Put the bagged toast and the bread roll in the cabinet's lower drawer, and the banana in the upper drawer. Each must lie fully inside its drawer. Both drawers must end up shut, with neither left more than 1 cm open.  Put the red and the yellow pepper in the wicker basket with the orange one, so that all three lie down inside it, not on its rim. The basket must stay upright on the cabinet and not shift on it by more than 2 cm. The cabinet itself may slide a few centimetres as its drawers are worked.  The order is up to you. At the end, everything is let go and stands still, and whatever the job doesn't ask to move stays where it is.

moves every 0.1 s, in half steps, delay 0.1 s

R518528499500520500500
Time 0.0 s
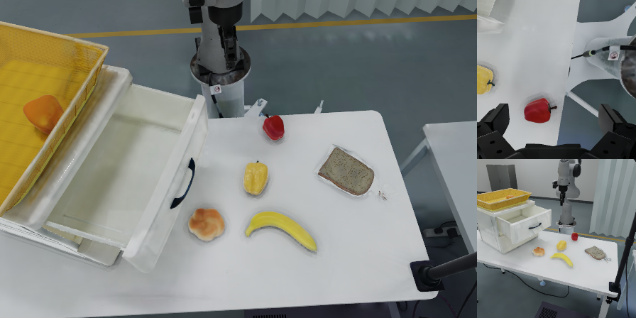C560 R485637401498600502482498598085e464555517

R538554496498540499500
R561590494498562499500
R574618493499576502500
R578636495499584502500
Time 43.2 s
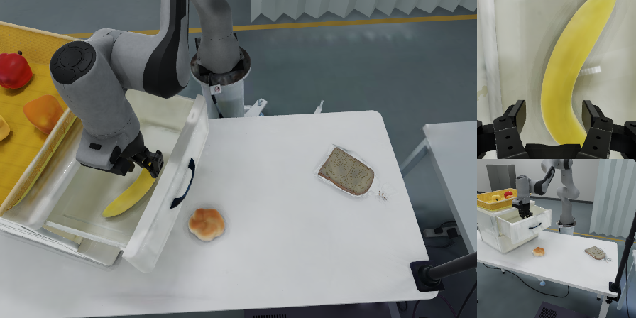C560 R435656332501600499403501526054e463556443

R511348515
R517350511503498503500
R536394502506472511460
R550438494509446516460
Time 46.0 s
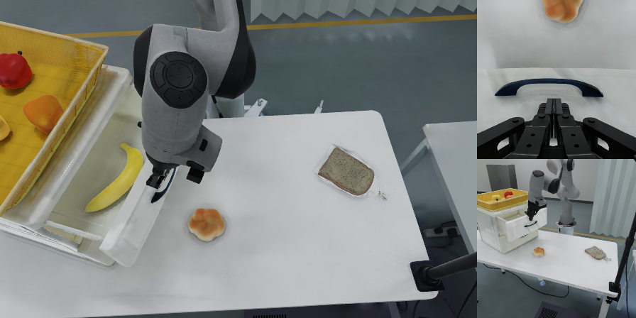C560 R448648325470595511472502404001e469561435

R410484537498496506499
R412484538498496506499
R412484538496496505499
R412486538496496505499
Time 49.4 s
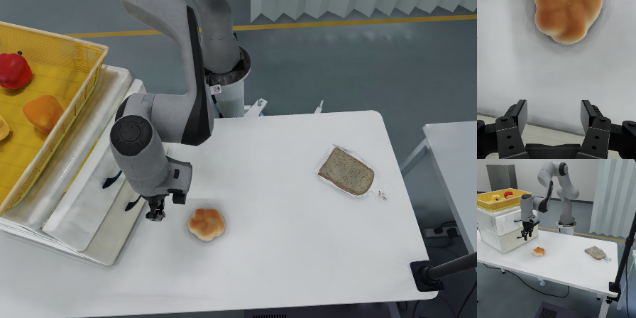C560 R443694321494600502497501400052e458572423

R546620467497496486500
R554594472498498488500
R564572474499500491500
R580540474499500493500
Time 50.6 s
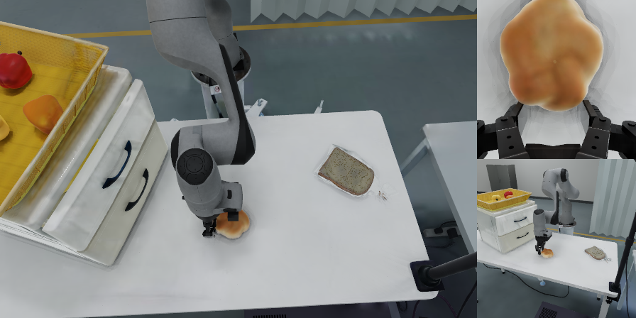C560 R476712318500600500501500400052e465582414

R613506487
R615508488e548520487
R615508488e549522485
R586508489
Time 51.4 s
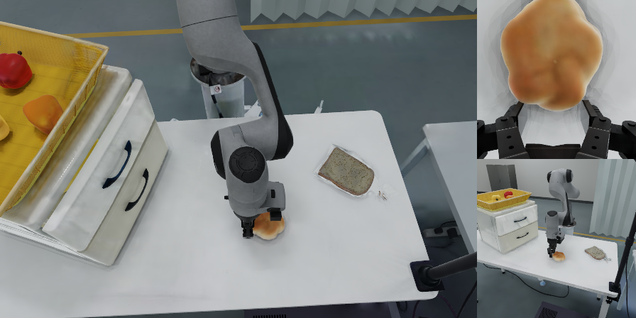C560 R496712318500600499502499400052e473583413

R514508493503506499500
R515506495
R514504497
R512502498
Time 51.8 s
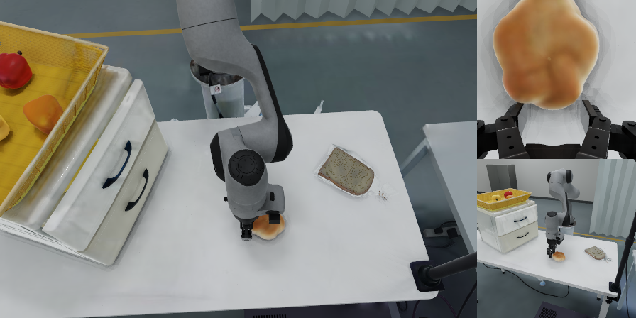C560 R497712317500600500499500400052e474584412

R506500500
hold
hold
hold
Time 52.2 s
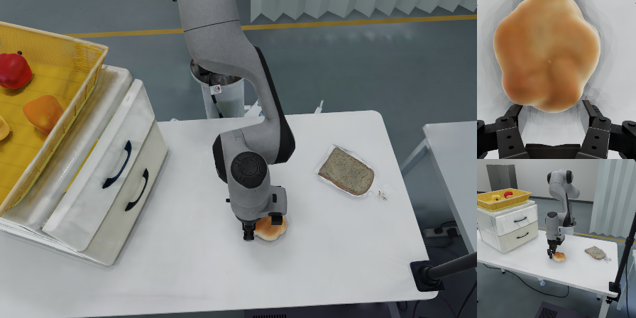C560 R498713316500600500499500400052e474584412

hold
R474476505499504502500
R448454505500508504500
R423440514498528516500
R407432523496546526500
R407436534492558536500
R413446545489564543500
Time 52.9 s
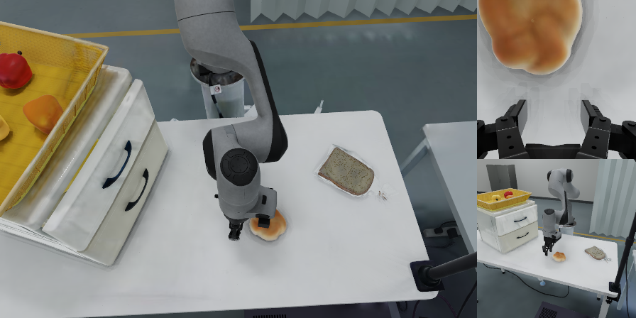C560 R486706316492600500479498402052e475581415

R420452550484566545481
R423456551482566545481
R420456550476566542485
R416456548474566543494
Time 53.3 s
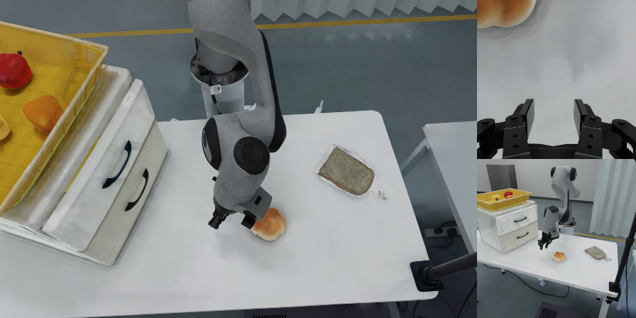C560 R476700320470595499449483416033e481576419

R414456547470564542500
R414456547466562542500
R417456546462560541500
R419456547459558542500
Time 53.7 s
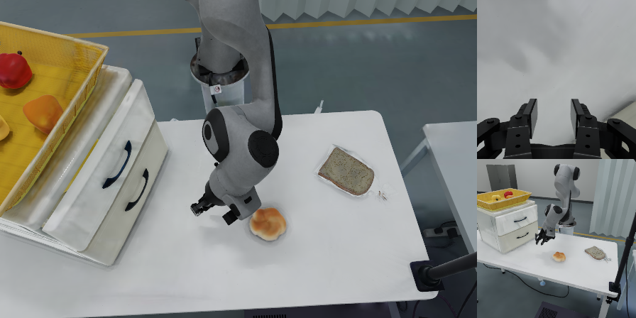C560 R463695323450586498431458441033e487574422

R419456547456556540500
R419456547454554540500
R419458547450552538500
R419458547448548539500
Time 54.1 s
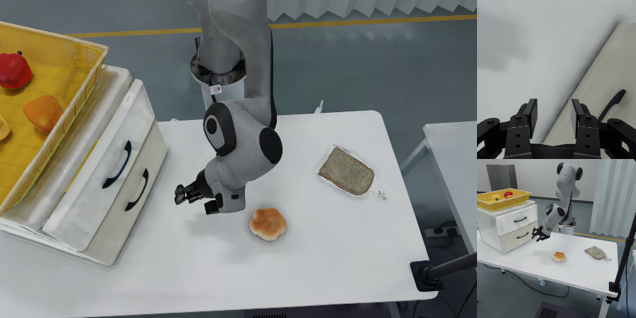C560 R450688328430572497430431479033e492573425

R410468546448544537500
R403478543448540537500e516498509
R404504535461528527500
R406524525473518519500
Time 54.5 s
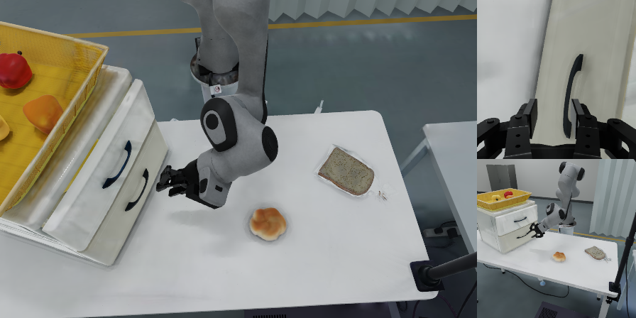C560 R439685332419559497441420508033e495573426

R420536515487508510500
R434540508494502504500
R455532504
R474520500
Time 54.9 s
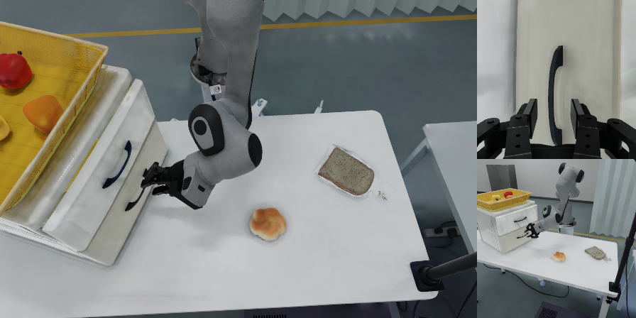C560 R430689334417555499445418515033e494575424

R487512499
R493506497498494499500
R493506497498494499500
R493506497497494501500
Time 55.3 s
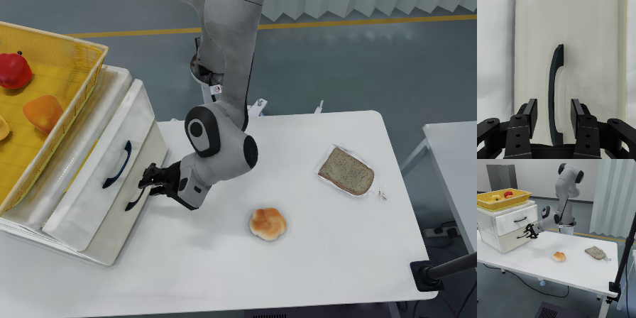C560 R429689333417555498445418515033e494576423

R493506501
R493506506
R495506507
R498504506
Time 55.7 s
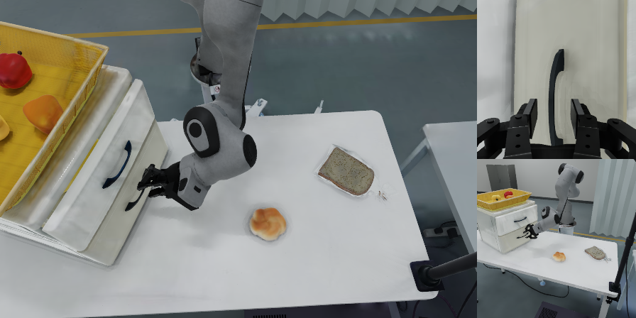C560 R428690333416555496445418515033e494576423

hold
hold
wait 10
R493504501500500500495
R484512502500500500495
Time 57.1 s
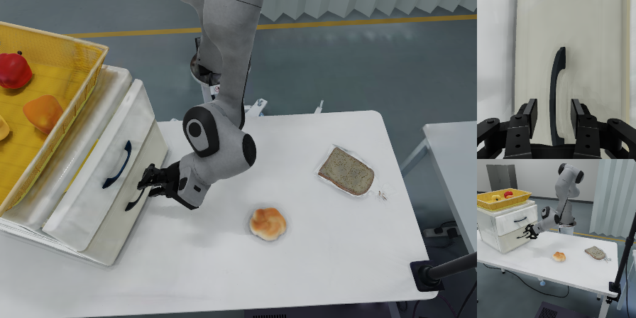C560 R428690333416555496445418515032e494576422

R480516503501500498490
R478520502501500498493
R483518500501500498487
R488516497500500500492
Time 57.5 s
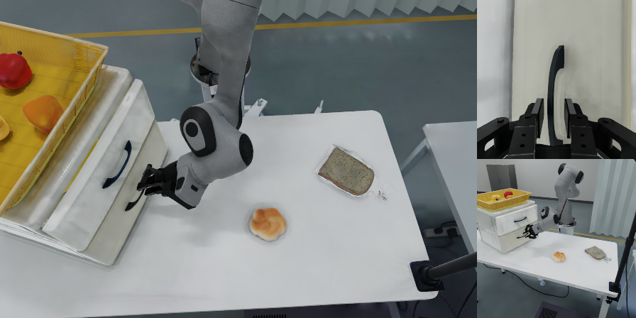C560 R426691334417555496445418515018e494577422

R493512497500500500495
R493508497
R495506496
R495506496
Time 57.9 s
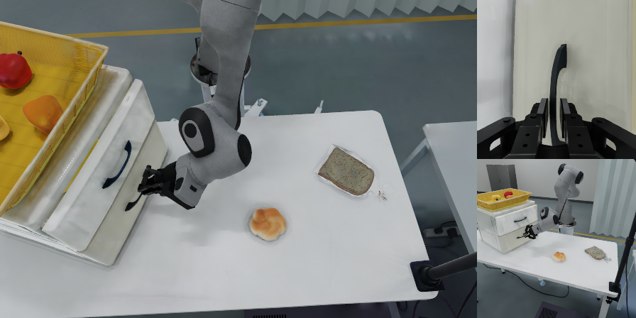C560 R425692334417555496445418515013e494577422

R495506496
R495504496
R498504495
R500502494
R503502493500500500487
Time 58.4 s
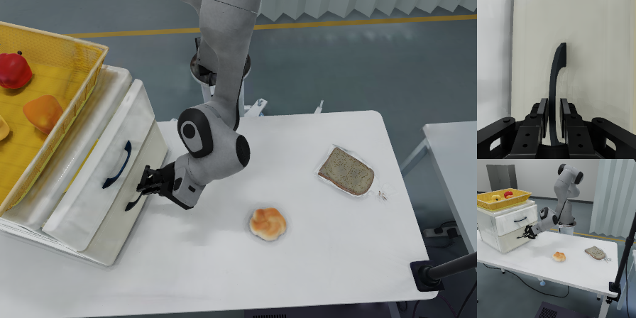C560 R424693334417555496445418515013e494578421

R504500495500500500487
R501498496500500500490
R501498496500500500492
R501498496500500500492
